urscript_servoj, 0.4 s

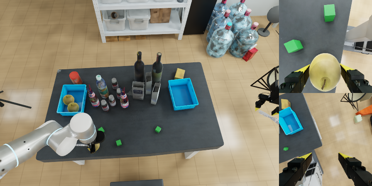R joints 68 19 -35 99 -52 -34 41, 428 -635 406, 0 0 -100, -34 -94 0, 69. L joints -10 -18 11 123 57 31 39, 392 262 54, -2 1 -100, -98 -19 2, 71. Camera 95 -17 1204, 50 -2 -87, -4 -100 0
servoj([1.1932, 0.3392, -0.6157, 1.7198, -0.9031, -0.5916, 0.7070]) # right
rq_move(46) # right
servoj([-0.1761, -0.3224, 0.1925, 2.1509, 0.9989, 0.5495, 0.6878]) # left
rq_move(42) # left

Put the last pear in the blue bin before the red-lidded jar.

rq_move(45) # right
servoj([-0.1611, -0.2576, 0.1895, 1.9860, 0.9164, 0.4266, 0.7590]) # left
rq_move(76) # left
